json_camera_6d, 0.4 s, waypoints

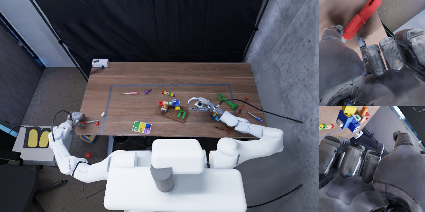R 203 1 1238, -94 29 17, 16 84 -53, 29, tips -51 -146 239, -48 -182 239, -25 -147 137, -3 -149 133, 15 -155 126. L -595 127 1430, -15 46 87, -22 -88 42, 35, tips -74 145 227, -74 190 228, -35 153 129, -16 156 127, 5 164 120. Camera 1321, -2 -48 -88
{"right": {"position": [0.203, 0.001, 1.238], "rotation": [0.295, 0.470, 0.832, 0.156, 0.835, -0.528], "gripper": 0.029, "thumb": [-0.051, -0.146, 0.239], "index": [-0.048, -0.182, 0.239], "middle": [-0.025, -0.147, 0.137], "ring": [-0.003, -0.149, 0.133], "little": [0.015, -0.155, 0.126]}, "left": {"position": [-0.595, 0.127, 1.430], "rotation": [-0.962, 0.131, -0.239, -0.225, -0.878, 0.423], "gripper": 0.035, "thumb": [-0.074, 0.145, 0.227], "index": [-0.074, 0.190, 0.228], "middle": [-0.035, 0.153, 0.129], "ring": [-0.016, 0.156, 0.127], "little": [0.005, 0.164, 0.120]}}

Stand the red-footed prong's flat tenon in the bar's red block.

{"right": {"position": [0.203, 0.001, 1.238], "rotation": [0.298, 0.470, 0.831, 0.155, 0.835, -0.528], "gripper": 0.031, "thumb": [-0.051, -0.146, 0.239], "index": [-0.048, -0.182, 0.238], "middle": [-0.025, -0.147, 0.137], "ring": [-0.003, -0.149, 0.133], "little": [0.015, -0.155, 0.126]}, "left": {"position": [-0.593, 0.132, 1.439], "rotation": [-0.963, 0.134, -0.232, -0.224, -0.877, 0.425], "gripper": 0.023, "thumb": [-0.071, 0.149, 0.226], "index": [-0.071, 0.185, 0.227], "middle": [-0.035, 0.153, 0.129], "ring": [-0.016, 0.156, 0.127], "little": [0.005, 0.164, 0.120]}}
